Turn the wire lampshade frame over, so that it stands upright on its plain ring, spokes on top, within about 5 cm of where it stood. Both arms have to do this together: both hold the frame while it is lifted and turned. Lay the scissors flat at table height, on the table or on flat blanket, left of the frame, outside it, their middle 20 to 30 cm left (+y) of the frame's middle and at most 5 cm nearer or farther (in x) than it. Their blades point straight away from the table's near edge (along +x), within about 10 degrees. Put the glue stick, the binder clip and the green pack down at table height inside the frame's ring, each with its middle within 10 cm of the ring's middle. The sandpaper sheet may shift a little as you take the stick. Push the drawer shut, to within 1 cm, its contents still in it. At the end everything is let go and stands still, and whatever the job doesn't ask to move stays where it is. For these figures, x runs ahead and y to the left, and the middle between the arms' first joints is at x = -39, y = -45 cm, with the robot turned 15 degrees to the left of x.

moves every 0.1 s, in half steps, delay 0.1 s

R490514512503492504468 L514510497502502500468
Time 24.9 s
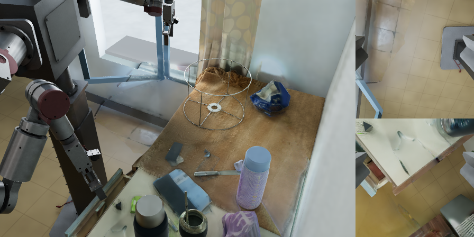C540 R443698402526596494548482414082e398653365 L490697631498600500479499402083e474650674

R482526524506486509468 L527520494502504502468
R465552546508464517478 L549536488502532489478e493488518
R450572567508442521500e465506489 L568550484500560478500e480492531
R445578570508436517500e466508493 L570552494506566470500
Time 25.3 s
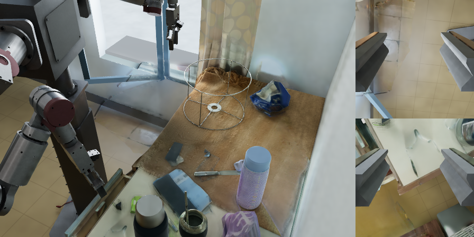C540 R438706410519598502568489427050e394655365 L498702627504600499460501408051e474649675

R450576565507432513500 L566550493511570465500
R449580572508432511500 L561548490517572466500
R450582576509432506500 L558548494524570467500
R449584578507432503500 L554546493528570468500
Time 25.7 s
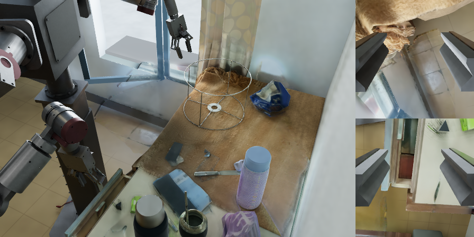C540 R427722425506599514596498473050e390659366 L513712624530595500421525444051e468651680

R449586580506432501500 L550544496530568467500
R454590583505432493500 L548538496534568467500
R456590585503432487500 L542536497538566466500
R462586581496434480500 L538532496539564463500e470504522
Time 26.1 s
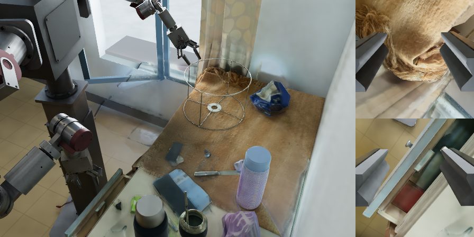C540 R418741442501598518596494527050e388668372 L525720622554584499416554498051e463651685

R471584577490438473500 L536530499541564463500
R485572568479442468500e505570585 L531530500543562463500
R495560556470446463500e499572602 L529524500545560458500
R507546545464452464500 L524522499546558456500
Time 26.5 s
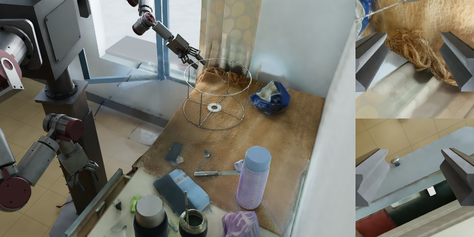C540 R414758456517598508571482568050e389680387 L533724619575565490447568551051e458651689

R517536531458456466500 L522520498546556454500
R536534515453470469500 L520514496547552450500
R547536503453484471500e470534610 L518514496550548447500
R548522496474490485500e463518548 L517512492552544443500
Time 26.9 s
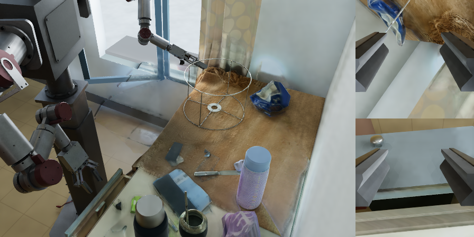C540 R420766459541589483547495588050e390691408 L539727619589540476499554584051e455652690

R532512485 L519508492549540441500
R538506476 L523504483546536444500
R540504476 L529504480544534444500
R540502476e480498482 L532502477525522464500
